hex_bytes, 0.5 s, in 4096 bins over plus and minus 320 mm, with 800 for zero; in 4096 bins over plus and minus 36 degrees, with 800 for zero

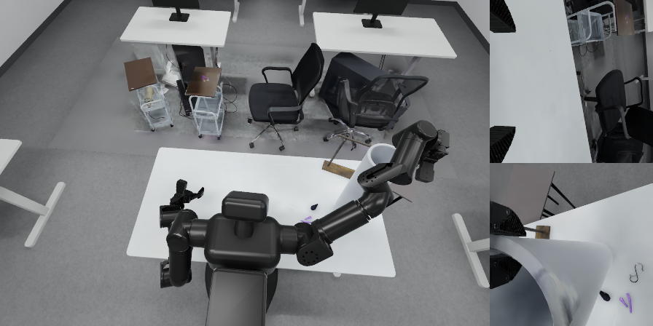R 726 901 509, 9 98 17, -95 3 32, 20. L -291 1284 588, 28 56 78, 94 1 -34, 105. Camera 1488, 1 86 50, 100 -1 0

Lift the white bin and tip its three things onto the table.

80980A8077D680A80AFFF800800800800800800000
